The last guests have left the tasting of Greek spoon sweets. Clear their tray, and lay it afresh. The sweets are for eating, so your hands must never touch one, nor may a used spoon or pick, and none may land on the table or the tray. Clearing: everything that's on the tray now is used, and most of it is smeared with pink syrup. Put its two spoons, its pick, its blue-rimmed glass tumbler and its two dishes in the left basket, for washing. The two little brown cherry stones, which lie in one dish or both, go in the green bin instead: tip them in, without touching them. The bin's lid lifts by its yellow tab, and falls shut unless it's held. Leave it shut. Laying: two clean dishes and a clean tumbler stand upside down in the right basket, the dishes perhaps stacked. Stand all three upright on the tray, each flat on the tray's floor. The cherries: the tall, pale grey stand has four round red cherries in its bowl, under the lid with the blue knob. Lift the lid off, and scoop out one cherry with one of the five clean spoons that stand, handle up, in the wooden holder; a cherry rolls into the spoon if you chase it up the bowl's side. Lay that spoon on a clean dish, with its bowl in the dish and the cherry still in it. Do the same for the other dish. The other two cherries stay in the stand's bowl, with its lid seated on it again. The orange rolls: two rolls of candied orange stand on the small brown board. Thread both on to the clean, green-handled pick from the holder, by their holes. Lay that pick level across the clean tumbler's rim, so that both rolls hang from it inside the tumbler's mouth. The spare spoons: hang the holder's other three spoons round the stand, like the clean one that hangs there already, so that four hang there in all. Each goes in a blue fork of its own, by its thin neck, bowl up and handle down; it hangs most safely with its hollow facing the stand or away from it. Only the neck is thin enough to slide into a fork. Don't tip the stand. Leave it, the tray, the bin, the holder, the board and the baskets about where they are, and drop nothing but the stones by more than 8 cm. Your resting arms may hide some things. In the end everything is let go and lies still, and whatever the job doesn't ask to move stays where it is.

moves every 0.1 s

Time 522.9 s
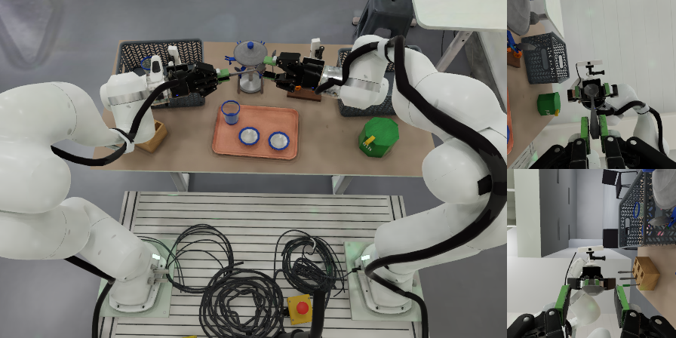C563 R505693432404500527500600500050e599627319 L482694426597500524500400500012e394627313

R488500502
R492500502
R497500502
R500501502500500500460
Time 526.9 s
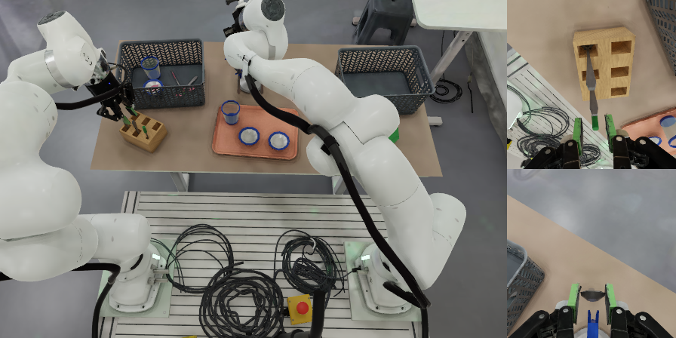C563 R482719499465573558586500551028e556668356 L404723407525596487547500588027e400628300

R502500501
R502500501
hold
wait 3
R503502495496500498490
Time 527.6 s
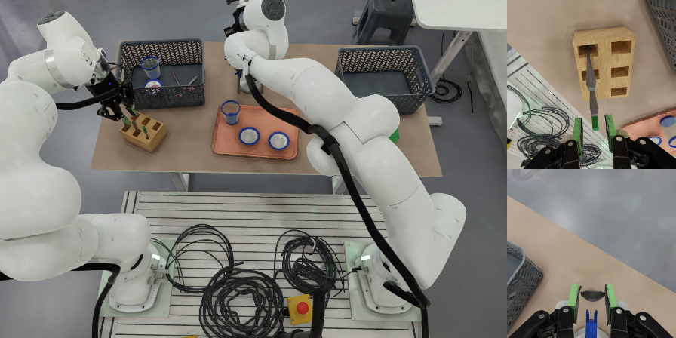C563 R483719499466574558586500551028e556667356 L404723407525596487547500588027e400627301

R505504491493500496490
R506503490492500495490
R505502491493500495490
R504506494495500497490
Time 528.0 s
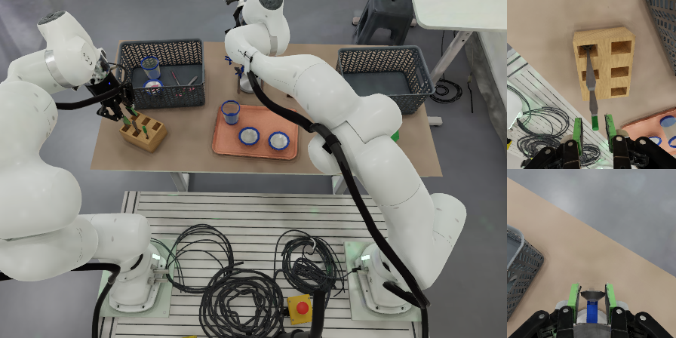C563 R485721495471582549586500551028e557667357 L404723407525596487547500588027e400627301

R502507497497500498490
R501506500
R499503500
R498499501500500501514
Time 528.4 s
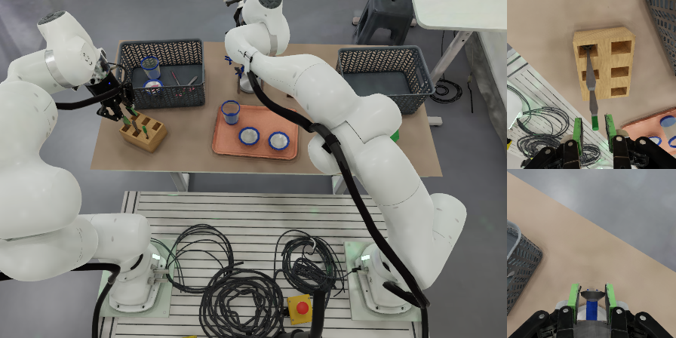C563 R485722495472583548586500551028e557667357 L404723407525596487547500588027e400627301

R499500501500500500514
R499501500500500500514
R499501500500500500508
hold
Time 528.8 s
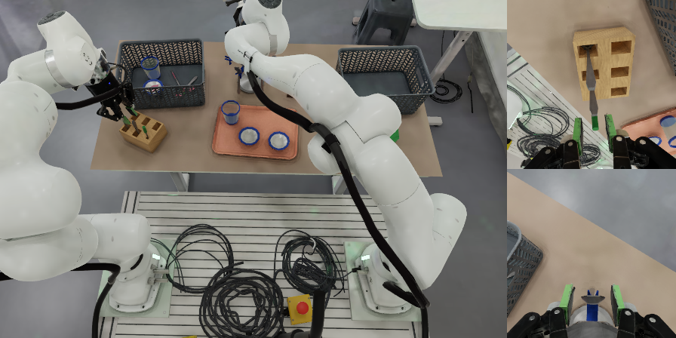C563 R485723495472583548586500551042e557667357 L404723407525596487547500588027e400627301

hold
R502489498
R503477495
R511466481498499499500
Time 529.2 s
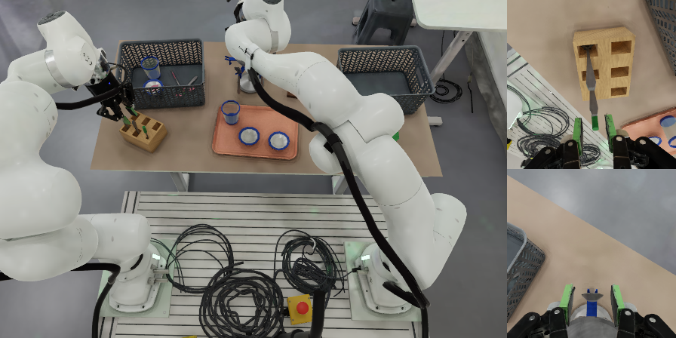C563 R486716494471583548586500551042e558664355 L404723407525596487547500588027e400627301

R519465468495499497500
R526472459493498495500
R528478456493497495500
R521495467495497496500
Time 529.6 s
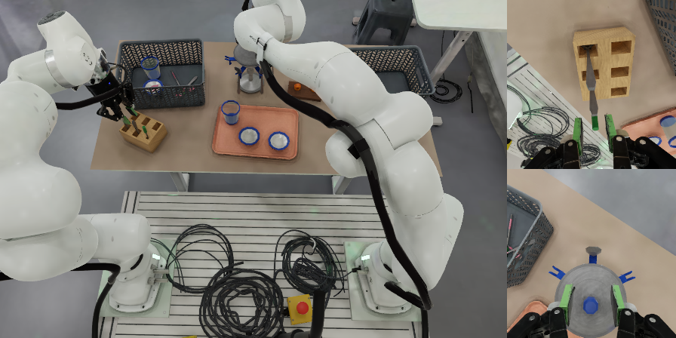C563 R495705478474588539584501554042e564650346 L404723407525596487547500588027e400627301

R513507478496498497500
R505510492
R501504498
R500497500
